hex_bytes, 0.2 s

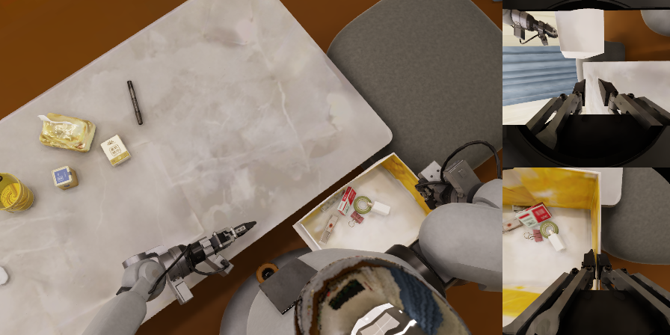R 420 1191 251, -19 93 30, 78 -4 62, 5. L -1 1204 160, 84 29 46, -26 96 -14, 26. Camera 1300, 0 97 25, 100 0 0

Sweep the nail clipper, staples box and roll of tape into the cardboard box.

97681B7EA8047F77FEFFF800800800800800800BBC
